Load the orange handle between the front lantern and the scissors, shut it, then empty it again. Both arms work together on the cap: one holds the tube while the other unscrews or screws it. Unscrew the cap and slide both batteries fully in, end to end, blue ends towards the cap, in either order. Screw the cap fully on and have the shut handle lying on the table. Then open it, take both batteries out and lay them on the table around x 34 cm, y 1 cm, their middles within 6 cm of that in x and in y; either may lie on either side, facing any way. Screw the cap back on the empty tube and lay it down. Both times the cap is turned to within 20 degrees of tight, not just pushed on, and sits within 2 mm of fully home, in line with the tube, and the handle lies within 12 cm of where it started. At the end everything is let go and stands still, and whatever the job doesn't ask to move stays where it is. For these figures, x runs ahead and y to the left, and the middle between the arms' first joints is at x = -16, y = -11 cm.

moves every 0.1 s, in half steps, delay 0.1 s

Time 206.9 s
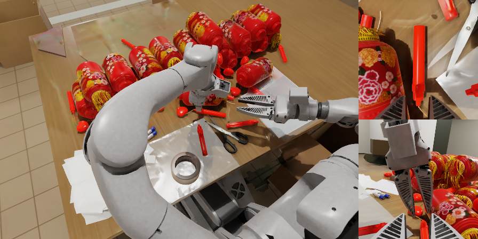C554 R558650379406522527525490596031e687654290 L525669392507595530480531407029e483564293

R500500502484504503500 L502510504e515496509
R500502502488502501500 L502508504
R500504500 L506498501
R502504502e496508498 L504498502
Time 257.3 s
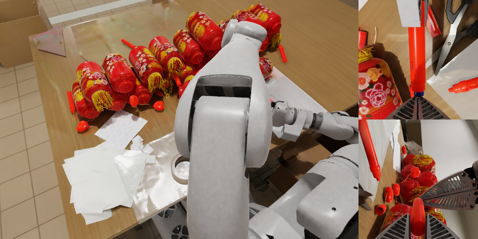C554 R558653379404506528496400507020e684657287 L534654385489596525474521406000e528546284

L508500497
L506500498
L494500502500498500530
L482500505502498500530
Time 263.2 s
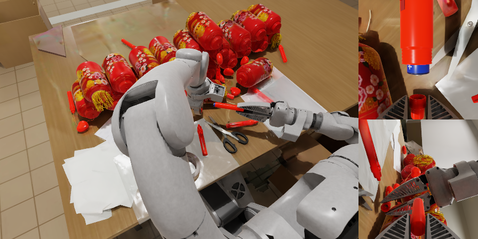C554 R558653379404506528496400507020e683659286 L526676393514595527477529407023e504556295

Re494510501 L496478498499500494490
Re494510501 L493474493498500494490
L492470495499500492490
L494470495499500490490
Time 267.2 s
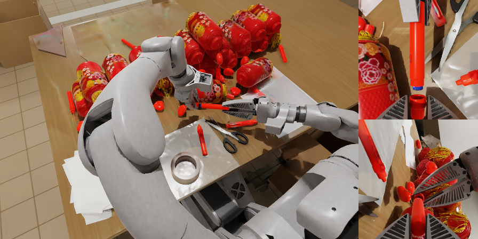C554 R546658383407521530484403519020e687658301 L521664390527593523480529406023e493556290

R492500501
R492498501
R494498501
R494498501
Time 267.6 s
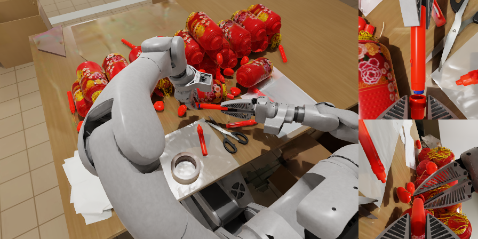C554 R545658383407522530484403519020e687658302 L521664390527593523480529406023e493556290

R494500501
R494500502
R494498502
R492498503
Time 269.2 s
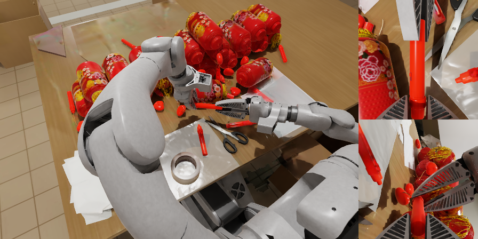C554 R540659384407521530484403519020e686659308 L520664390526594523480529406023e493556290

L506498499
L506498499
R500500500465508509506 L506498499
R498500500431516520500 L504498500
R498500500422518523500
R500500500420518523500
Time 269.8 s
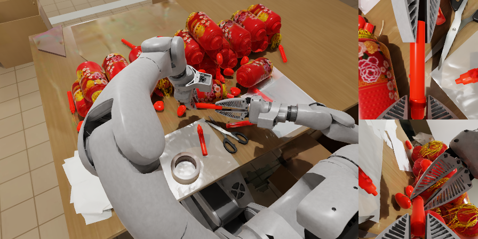C554 R540659384407522530495413550020e686660308 L520664390526594523480529406023e493556290

R500500500420518523500
R500498502420518523500
R500498502422520523500
R500498502422520523500
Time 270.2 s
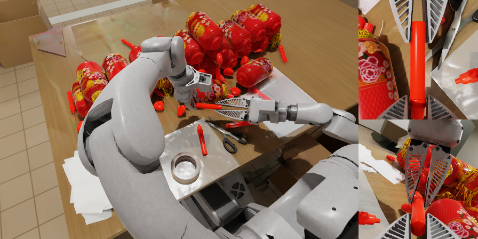C554 R539659384407524528516458589020e683665309 L520664390526594523480529406023e493556290

R500498502425518520500e486516527
R500496504429516520500e492508529
R500498504447512516500
R502498506461510511500
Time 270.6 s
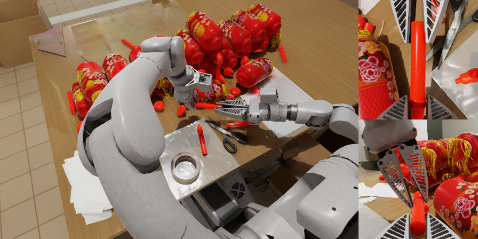C554 R539659383407524527530512595021e680668313 L520664390526594523480529406023e493556290

R502498506478506506500
R502498504
R500498504500500500514
R500498504500500500512
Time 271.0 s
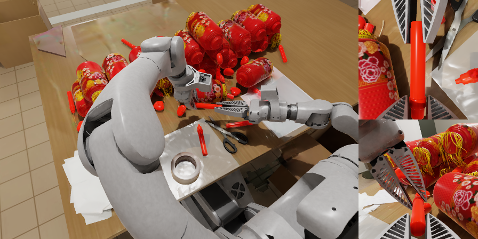C554 R539659383407524526532526591022e680669314 L520664390527594523480529406023e493556290

R500498502500500500508
R502500502
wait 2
R512498497
R524494494
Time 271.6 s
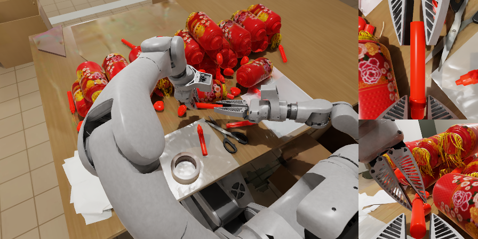C554 R540658384407524526532526591031e680668313 L520664390527593523480529406023e493556290

R527498490
R527500488
R527498488
R527498490
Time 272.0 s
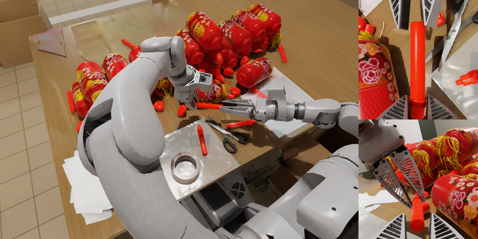C554 R545657383406524526532525591031e680668309 L520664390527593523480529406023e493556290

R523498490502500500500 L506510503500498504490
R519498490506498498500e507488469 L513518507501498508490
R519498492508498497500e508486473 L515522507501498510490
R517498493510498497500 L515522509503496510490
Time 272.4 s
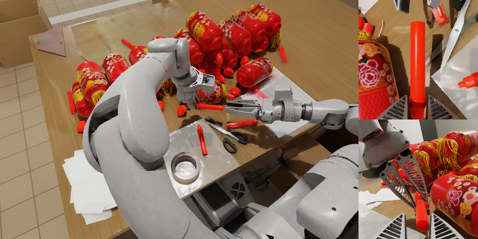C554 R550656381406524526532522592031e681667304 L522666391524594524480529406023e495556291

R518496495510498497500 L515524509503496510490
R512496495 L510514503501498508490
R510494497506498499500 L506516503501498508490
R512490495508498499500 L507522507503496508490
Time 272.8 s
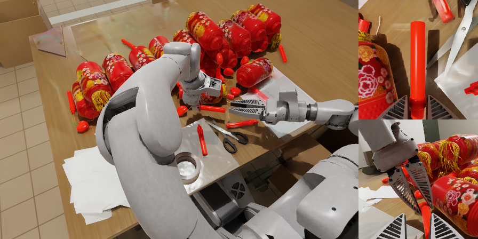C554 R553655380406524526531517594031e681666300 L524670392518595526480529407023e500555293

R516488495510498499500 L509528507501496510490
R516488495510498497500 L509526507501496510490
R516488495508498497500e506486481 L509526507503496510490
R508494495 L504518504501498506490
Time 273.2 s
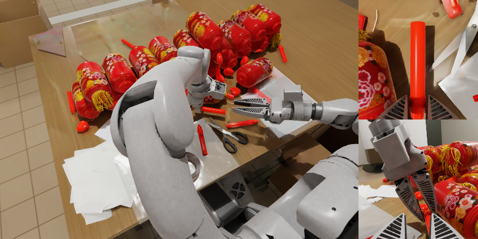C554 R556652379406523526529510595031e681666297 L526675394511595528480530407023e505555295

R508490497508498499500 L502512502
R514480497514498497500 L500510504
R516476495514498497500 L498512504
R509482493510496499500 L498510504
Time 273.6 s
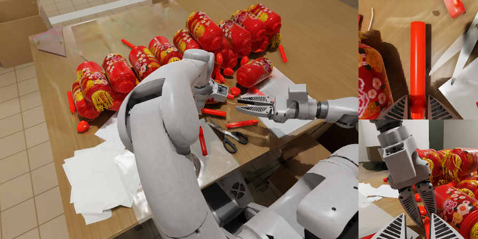C554 R559649378406523527528502596031e682664295 L527678394510596528479529407023e507556296

R504492498 L496508504
Re507488493 L496506504
Re507486493 L494504504
L494502502
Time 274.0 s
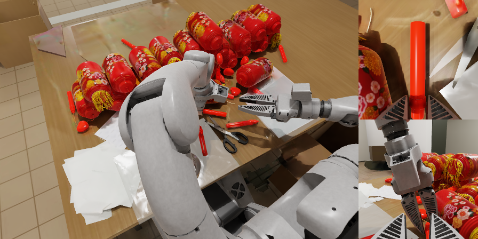C554 R559647378406522526527500596031e682664294 L527680395510596528479529407023e507556297

L494502502500498502514
L494502502500498502507
L494500502500500500506
L496498502
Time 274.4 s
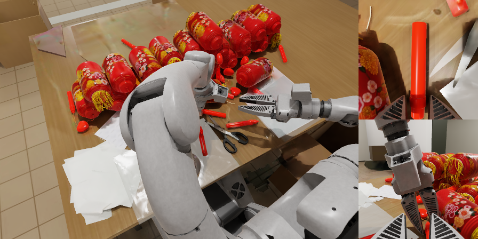C554 R559647378406522526526500596031e683663294 L527680395509596528480529406029e507556298

hold
hold
L496492498
L496484496
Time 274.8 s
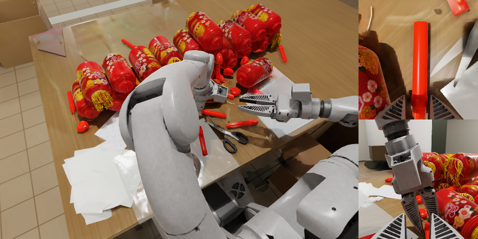C554 R559648378406522526527500596031e683663294 L527679395509596528480529406029e507556297

L498484496
L501484494
L503484492
L503484492
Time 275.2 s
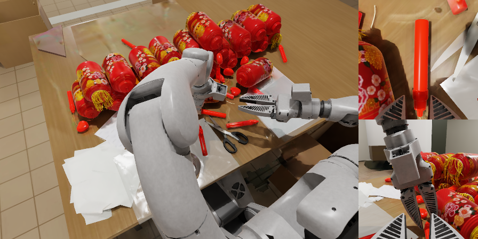C554 R559648378406522526527500596031e683663294 L525677395509596528480529407029e506555296

L505486492
Re506488496 L507488491
Re505488494 L509490491
L509490491
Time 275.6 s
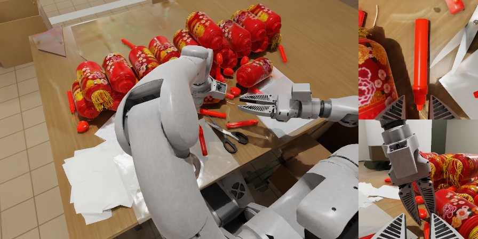C554 R559647378406522526527500596031e683662294 L525674394508596528480529407029e506554294

L509490491
L511490493
L511492493
L511492493
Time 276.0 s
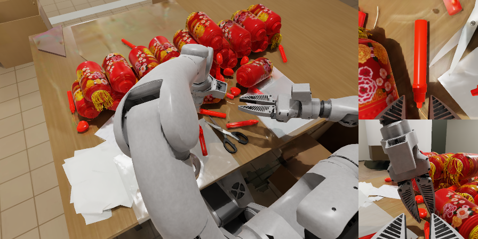C554 R559648378406522526527500596031e684661293 L524673394508596528480529407029e506553293

L509492493
L511492493
L511492493
Re506488496 L511492493
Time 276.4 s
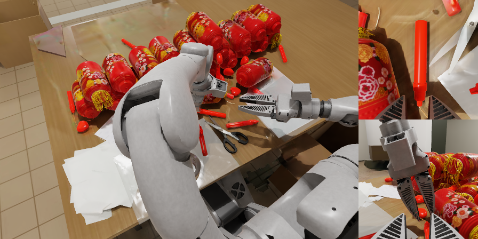C554 R559648378406522526527500596031e684661293 L524671393508596528480529407029e506553293

Re506488496 L509492493
L509492491
L511492491
L511494493
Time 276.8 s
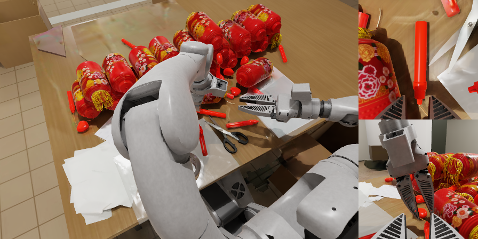C554 R559648378406522526527500596031e684660293 L524670393508596528480529407029e506552292

L512496495
L512498495
L510498495
L510498495
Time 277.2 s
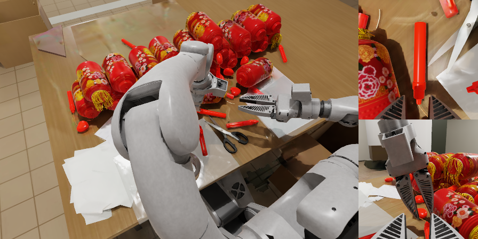C554 R559648378406522526527500596031e684660293 L524669393509596528480529407029e506552291

L508500495
L506500498
hold
hold
